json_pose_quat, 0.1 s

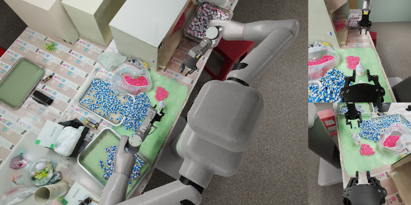R 220 -327 109, 18 75 -64, 97 -23 0, 26. L 253 -58 100, -2 -91 -42, -100 2 1, 35. Camera 147 189 1106, 14 -26 -96, -88 -48 0
{"right": {"position": [0.220, -0.327, 0.109], "rotation": [0.262, -0.711, -0.562, -0.333], "gripper": 0.026}, "left": {"position": [0.253, -0.058, 0.100], "rotation": [0.388, 0.592, -0.599, 0.374], "gripper": 0.035}}

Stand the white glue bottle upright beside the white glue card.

{"right": {"rotation": [0.262, -0.711, -0.561, -0.332]}, "left": {"position": [0.255, -0.041, 0.113], "rotation": [0.386, 0.592, -0.600, 0.376], "gripper": 0.036}}
